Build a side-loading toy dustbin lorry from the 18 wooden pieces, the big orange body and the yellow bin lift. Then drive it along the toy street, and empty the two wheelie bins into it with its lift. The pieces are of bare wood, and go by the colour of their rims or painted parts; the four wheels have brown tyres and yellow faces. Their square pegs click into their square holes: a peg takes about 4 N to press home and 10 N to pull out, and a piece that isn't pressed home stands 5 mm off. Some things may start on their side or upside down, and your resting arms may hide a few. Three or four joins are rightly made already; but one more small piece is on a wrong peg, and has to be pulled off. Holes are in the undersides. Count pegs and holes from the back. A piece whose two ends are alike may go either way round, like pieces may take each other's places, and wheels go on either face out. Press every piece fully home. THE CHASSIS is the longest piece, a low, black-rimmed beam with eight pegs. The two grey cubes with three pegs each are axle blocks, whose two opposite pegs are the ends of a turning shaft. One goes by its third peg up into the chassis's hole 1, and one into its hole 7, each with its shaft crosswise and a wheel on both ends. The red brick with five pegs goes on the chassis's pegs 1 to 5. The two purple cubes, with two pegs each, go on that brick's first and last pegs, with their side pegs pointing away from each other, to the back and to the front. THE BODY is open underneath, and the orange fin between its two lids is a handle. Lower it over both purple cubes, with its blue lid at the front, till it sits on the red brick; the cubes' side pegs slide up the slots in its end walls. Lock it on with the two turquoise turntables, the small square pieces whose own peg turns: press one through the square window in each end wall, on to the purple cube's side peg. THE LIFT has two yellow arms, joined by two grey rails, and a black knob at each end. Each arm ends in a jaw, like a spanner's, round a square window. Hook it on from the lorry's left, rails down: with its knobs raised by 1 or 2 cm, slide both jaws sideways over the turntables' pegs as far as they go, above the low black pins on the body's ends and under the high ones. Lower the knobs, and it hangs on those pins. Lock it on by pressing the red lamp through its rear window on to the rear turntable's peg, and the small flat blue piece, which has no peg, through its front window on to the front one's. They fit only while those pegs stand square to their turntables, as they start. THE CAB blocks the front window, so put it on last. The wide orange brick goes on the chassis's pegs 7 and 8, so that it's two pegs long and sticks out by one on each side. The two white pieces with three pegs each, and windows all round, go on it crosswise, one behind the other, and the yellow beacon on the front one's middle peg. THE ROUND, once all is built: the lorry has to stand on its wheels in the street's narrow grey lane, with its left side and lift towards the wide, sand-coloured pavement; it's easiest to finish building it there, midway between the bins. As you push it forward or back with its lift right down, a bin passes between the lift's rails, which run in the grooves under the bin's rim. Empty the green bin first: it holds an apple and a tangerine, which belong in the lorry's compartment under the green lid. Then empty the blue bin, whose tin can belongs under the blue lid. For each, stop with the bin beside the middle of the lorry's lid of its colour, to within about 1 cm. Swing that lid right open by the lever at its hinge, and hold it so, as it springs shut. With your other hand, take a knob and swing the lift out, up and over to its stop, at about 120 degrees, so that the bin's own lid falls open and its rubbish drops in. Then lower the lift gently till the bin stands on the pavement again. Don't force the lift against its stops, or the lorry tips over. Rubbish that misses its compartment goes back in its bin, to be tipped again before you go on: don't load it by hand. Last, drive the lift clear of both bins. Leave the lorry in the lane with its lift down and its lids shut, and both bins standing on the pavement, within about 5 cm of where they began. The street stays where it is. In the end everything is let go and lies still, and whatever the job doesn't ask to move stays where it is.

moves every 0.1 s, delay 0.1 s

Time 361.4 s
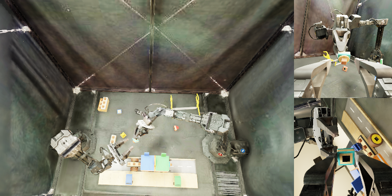C564 R478760307434550443551585516030 L472758300577480561444526579050

R500478503500501505490 L500504503503499503500
R499477503501501505490 L499504504503499502500
R499477503501501505490 L499504503503499502500
R499479503500501505490 L499503503503499501500
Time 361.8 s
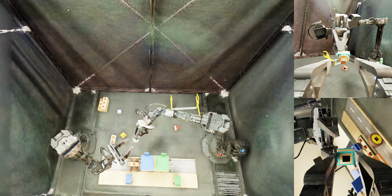C564 R478760307435550443551584517030 L472758300577480561444526579050

R499477503501501505490 L499503503503499502500
R499477502501501505490 L499503503503499502500
R499478503501501505490 L499504503503499502500
R499478502500501505490 L499503503503499501500
R500478504500501505490 L499503503503499502500
R499478503500501505490 L499502503503499501500
R499477503501501505490 L499503503503499501500
R499478503501501505490 L499503503503499502500
R499478504501501505490 L500503503503499502500
R499478504500501505490 L500503503503499502500
R499479504501501505490 L499503503503499502500
R499478504501501505490 L499504503503499502500
R499478504501501505490 L499504503503499502500
R499478504501501505490 L499503503503499501500
R499477504501501505490 L499504503503499502500
R499477503501501505490 L500503502503500502500
R499477503501501505490 L499504504503499502500
R499477503500502505490 L499503503503499501500
R499477503500501505490 L505505505502499502500
R498477503500501505490 L510507507501498502500
R499478503500501505490 L511507508501498503500
R498477503500502505490 L509506508502499503500
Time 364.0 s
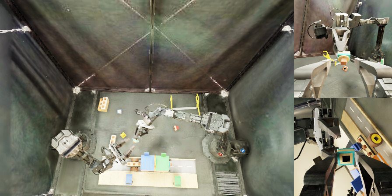C564 R478760307435550443551585516030 L475758302576482562443527578050

R499478504501502505490 L508505507503500503500
R499476504501501505490 L508504506503500502500
R500479503501501505490 L507503507503499502500
R499478503500501505490 L506502506503499501500
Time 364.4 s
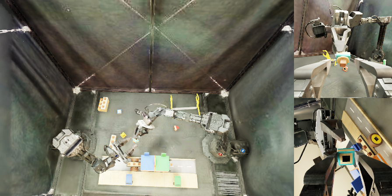C564 R478760307435550443551585516030 L477758303576482562443527578050

R499478503500501505490 L506502507503499502500
R499477502500501505490 L504502506503499502500
R499477504501501505490 L502503505502500502500
R499478503501501505490 L501502502503500502500
